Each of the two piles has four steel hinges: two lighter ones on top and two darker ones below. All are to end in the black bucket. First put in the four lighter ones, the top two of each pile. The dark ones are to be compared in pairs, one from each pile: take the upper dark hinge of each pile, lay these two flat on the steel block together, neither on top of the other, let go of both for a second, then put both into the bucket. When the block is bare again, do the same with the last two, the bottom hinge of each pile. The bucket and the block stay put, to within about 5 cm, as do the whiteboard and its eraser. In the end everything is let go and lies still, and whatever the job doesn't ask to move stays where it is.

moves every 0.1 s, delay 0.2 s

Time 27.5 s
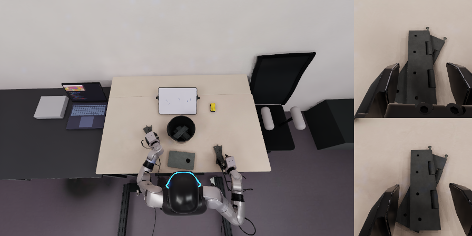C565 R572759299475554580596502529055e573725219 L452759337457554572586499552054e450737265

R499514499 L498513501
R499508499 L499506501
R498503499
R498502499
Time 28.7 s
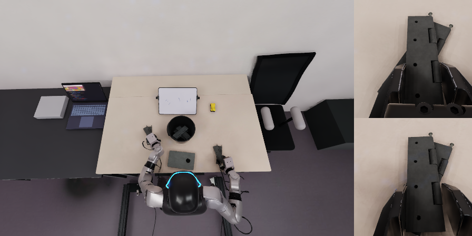C565 R571765299475554581596501529037e571727220 L452765338456554572586500552037e452739264

R500492500 L500492500
R500483500 L499483500
R501475500 L500475500
R501470503 L500469503
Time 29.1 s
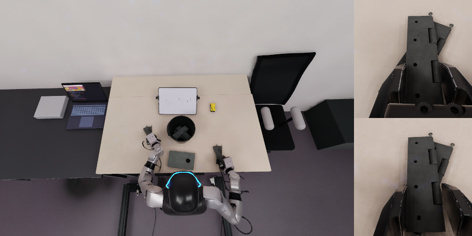C565 R571764298475555580596501529037e571727220 L452765337456555572586501551037e452738264

R501478504 L501477503
R501487503 L501487502
R501493503 L500493502
R501494503 L499494502
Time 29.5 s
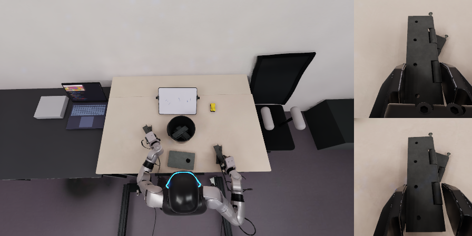C565 R571758298475555579596502529037e573724219 L452758337457555571586501551037e450737265

R501494503 L499494502
R501494503 L499494503
R501495502 L499495502
R501497501 L500496502
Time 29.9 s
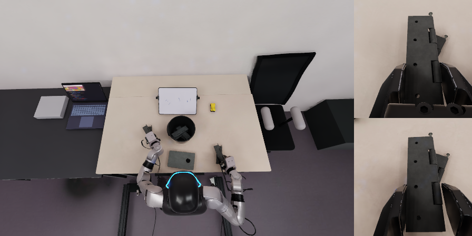C565 R571758298475555580596502529037e573724219 L452758337457555571586501551037e450737265

R500498501 L500498501
hold
hold
hold
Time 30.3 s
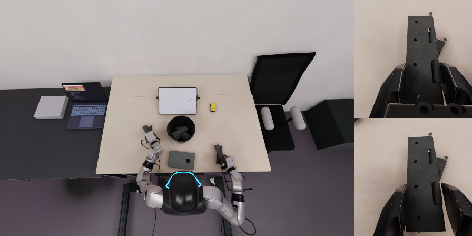C565 R572757299475554580596501529037e573724219 L452757337457554572586500551037e449736265

R493500497500495500490 L503500496500507500490
R485500493500491500490 L506500492500515500490
R477500489500487500490 L511500485499527500490
R473500488499485500490 L516501480499536500490
R466499486500481500490 L519500477500540499490
R461499483500478500490 L522499477500541498490
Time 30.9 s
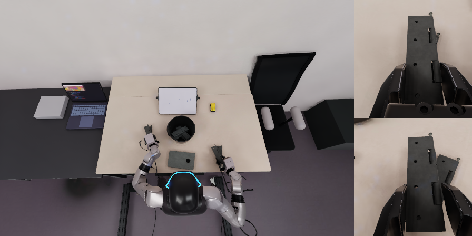C565 R567756296467554578592502538037e573722217 L453756334472554580595501532037e443734260

R458500480500477500490 L521497479500540498490
R457500480500476500490 L517495479501540499490
R456500479500476500490 L516497478501540498490
R456500479500476500490 L514498477501540499490
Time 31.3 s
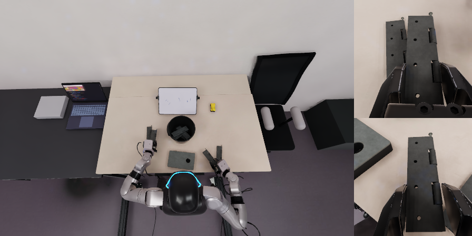C565 R554755291449554567580501560037e574719216 L460757326515555582598500482037e433725250

R457501481499477500490 L511498478501539499490
R458502484499477501490 L510499476501539500490
R458503487498478501490 L509503474500539501490
R459504488498479501490 L508503474500539501490
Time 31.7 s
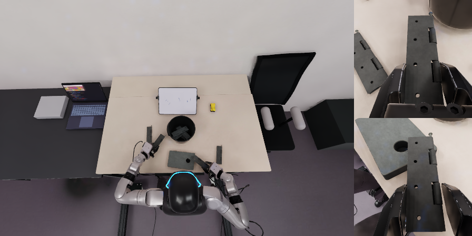C565 R541755285434554552562500578037e575718217 L465755319550553569581499441037e429718247

R460505493497481500490 L509504474500538501490
R461507497497482500490 L511506473498537501490
R464510499496484500490 L525507479498532501490
R468513499496486500490 L537508485498527502490
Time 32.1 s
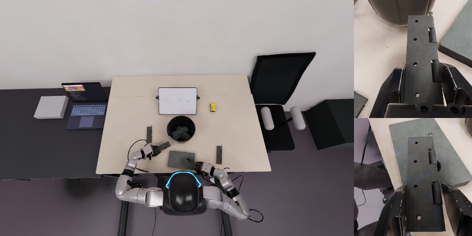C565 R525754284421553532537498593037e578722227 L472754310579551532537501407037e430719252

R474516498495488499490 L549510488498524502490
R477517498496489499490 L553511490497522502490e524520528
R484517497496492499490 L545516491497518502490e525520524
R489515496497495499490 L534521494497513502490
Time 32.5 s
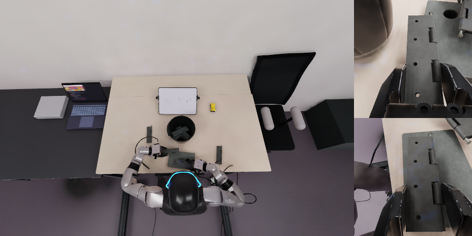C565 R514756286417552518521499598037e578728239 L487755305586552503502502400037e435723260

R495512496498497499490 L514522498497505503490
R496509498 L504519499
R497506499 L497512499
R497503499 L499506499
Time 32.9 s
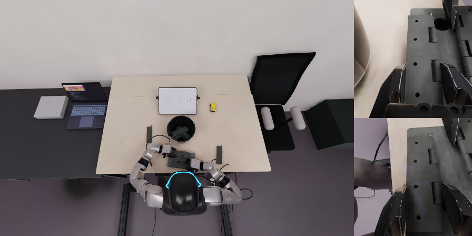C565 R512761285417554513516501599037e576730243 L499760304584553489486501401037e443729267

R497501498 L499503498
R497501498 L499503499
R497501498499499500515 L500503499498499499515
R497501498499499500515 L500503499498499499515
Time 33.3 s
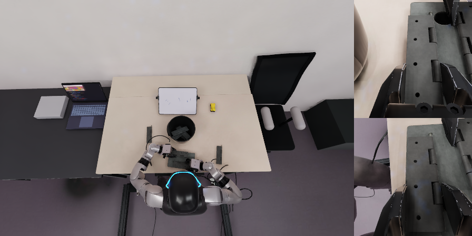C565 R511762285417554512515501599037e576730243 L499761304584553489486501401037e443729267

R499502498499500500512 L500502498498500499511
R500502498 L499502499
hold
hold
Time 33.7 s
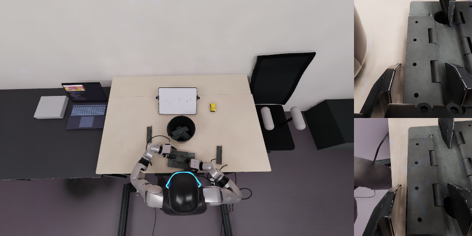C565 R511762285416553512515501599051e576731243 L499762303584553488486500401050e443730267

hold
R500498500 L500497500
R500494500 L500494500
R500489500 L500488500
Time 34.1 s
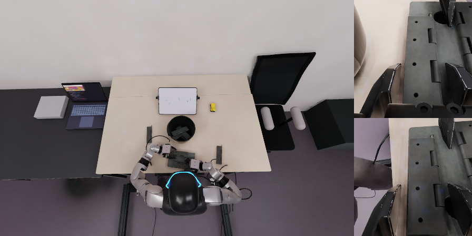C565 R511762285416553511515502599051e576730243 L499762303584552488486500401050e443730267

R500483501 L500483500
R500484502 L501483501
R500486502 L501485502
R500492501 L501490502
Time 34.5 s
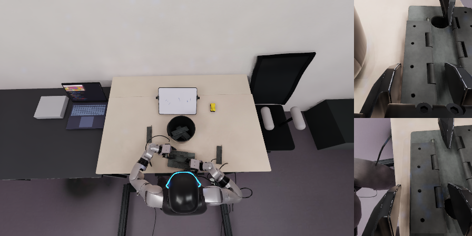C565 R511758284417554511515502599051e576730244 L499759303584553487486498401050e442728267

R501495501 L500493502
R501497502 L500495502
R501498502 L500496503
R500498501 L500497503
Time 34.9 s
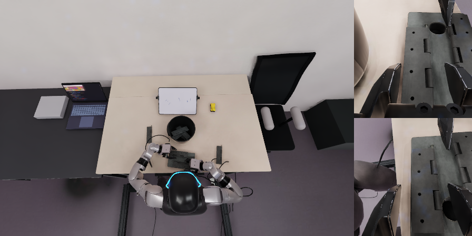C565 R511756284416554511514502599051e577729244 L499757302584552487486498401050e442727267

L500497503
L500498502
L500498501
hold
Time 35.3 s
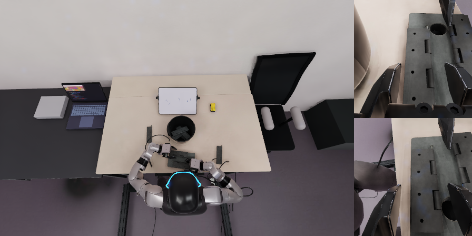C565 R511756284416554511515502599051e577729244 L499756303584552487486499401050e442727267

hold
hold
hold
R501508501 L500508502
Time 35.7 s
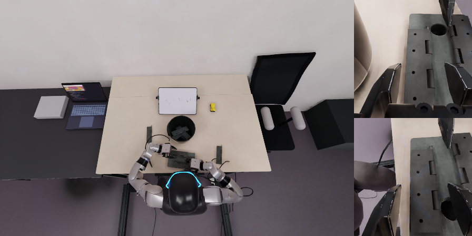C565 R511756284416554511515502599051e577729244 L499756303584552488486499401050e441727267

R501517501 L501516503500501500500
R501521501 L500520503
R501519499 L499520501500502502500
R501512499 L498513499
R500506499 L499509498
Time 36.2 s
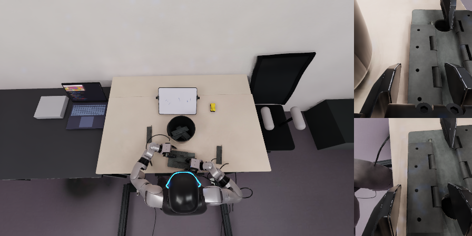C565 R511760285416553512515502599051e576730244 L500760304585551488486500401050e444729268

R499503499 L499505498
R500503499 L499504498
R500503499500499500468 L500504498500501501468
R500503499500500500468 L500504498500501501468
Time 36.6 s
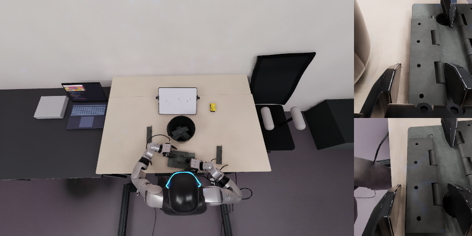C565 R511762285416553512515502599051e576730243 L499761305585552487485500401050e444730268

R500503498499500499481 L500503498500500501481
R501502498499500499484 L500503499500500501483
R501502498499500499484 L500502499499500501483
R501502499499500499484 L499502499499500501483
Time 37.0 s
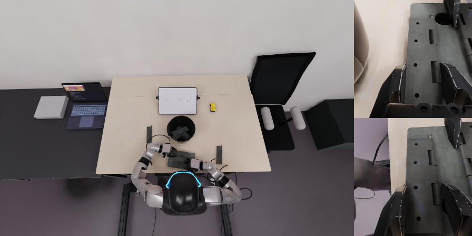C565 R511762285416552512514501599037e576730243 L499762304584552487484500401037e444730268

R501502499 L499502499
R501502499 L499502499
R502495499 L498495499
R502488499 L497488499
R512472500500503503490 L484474500500495497490
R519457502502506507490 L472460501500490493490
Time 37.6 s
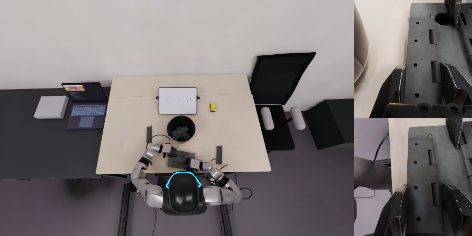C565 R511761285417554511514502599037e577729243 L499761304584553487485500401037e443729268

R528441504505508512490 L459447503501486488490
R533433507508509515490 L455442504503484485490
R537435516509510514490 L453443508505481484490
R537438525511512512490 L455442513507479484490
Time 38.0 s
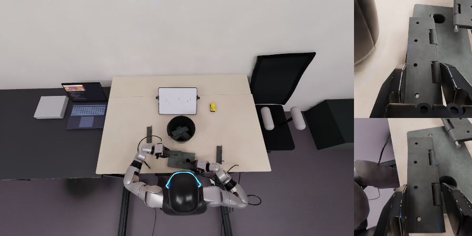C565 R519754283417553515522506597037e580723238 L488754303585552494495496400037e436724263

R534451543510515508490 L468445528509473485490e488476482
R531462554507517505490 L479450541509467487490e492481488
R530472564504519503490 L489456549509463488490
R530477566502520503490 L492459550508462489490
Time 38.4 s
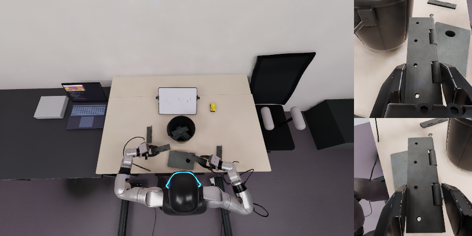C565 R533735292415541533538503593037e583716233 L471738308589539524527497404037e429715252

R530481565501520503490 L493466540508469491490
R530482564501520502490 L495472530507477494490
R524485550501516502490 L497479517506488496490
R519488537501512502490 L499484508504495497490
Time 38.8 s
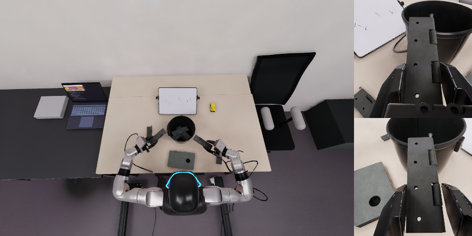C565 R542729312423540549554502584037e584715246 L468730322576530558562498421037e428713251

R511491520502507501490 L499485504504499497490
R506490511504504501490 L500485503505500498490
R502489506505501501490 L500486503505500498490
R501486505506500501490 L499486503505499498490
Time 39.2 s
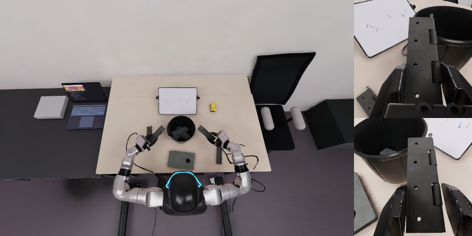C565 R549728326432543559567505574037e584713255 L467728326570528566569497428037e428713251

R500485506506500501490 L499488502504499498490
R500484506507500502490 L500493501
R500486505505500501490 L500497500
R500491503503500501490
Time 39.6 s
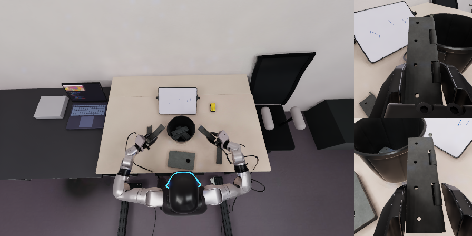C565 R549729326432543560568505574037e584713255 L467725326570525567570498428037e428713251

R500495501
hold
hold
hold
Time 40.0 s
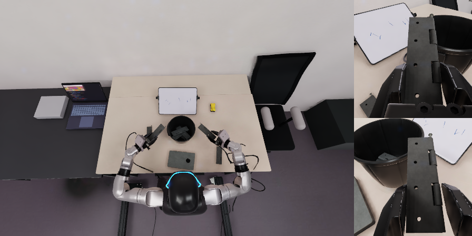C565 R549725327432539561568502574037e583713256 L467724326570524567570499428037e428713251

hold
R489500502499501499490
R479500503498502498490
R456502506496503496490
R441506508493505494490
R431508508491505493490
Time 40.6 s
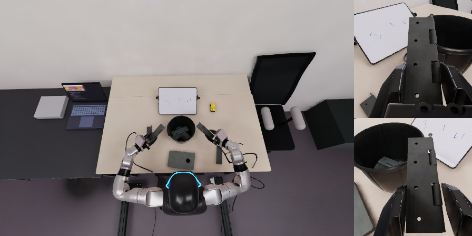C565 R544723329434540563569501572037e582714259 L467724326570524567570499428037e428713251

R431512506489506491490
R444522504484505486490
R456528504481504482490
R478540505476503476490
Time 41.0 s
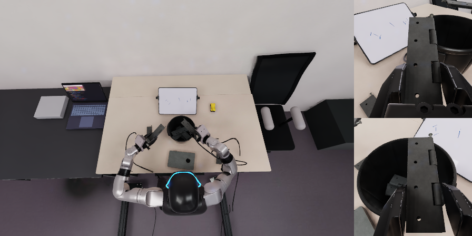C565 R522722333439545565573502568037e572717275 L467724326570524567570499428037e428713251

R489548502471501474490e467466525
R500550502473501474490e475464517
R500548501476501478490
R501537501485500485490
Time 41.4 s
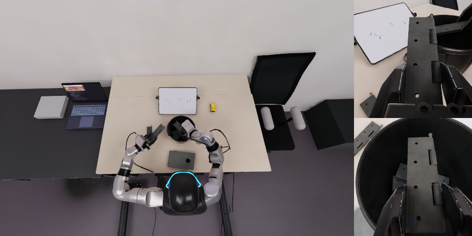C565 R510732335456576548576502566037e553710289 L467724326570524567570499428037e428713251

R505526503492501488490
R504513502497500493490
R500505501500499496490
R500500502501499497520
